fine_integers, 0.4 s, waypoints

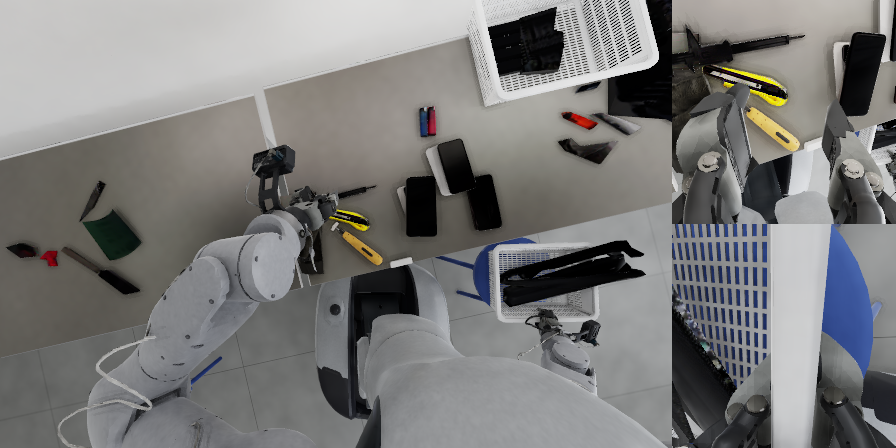R -17 -528 -200, 34 -35 -87, -94 -5 -35, 6. L 349 208 251, 42 -31 -85, 13 -91 39, 43. Camera 295 163 768, 1 4 -100, -1 -100 -4
-1686,-52806,-20038,21280,-21645,7965,571,34863,20848,25145,27002,2936,5672,4304

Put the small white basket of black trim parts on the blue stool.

-1326,-52841,-22269,21385,-21573,7973,0,34868,20848,25145,27006,2933,5674,4264
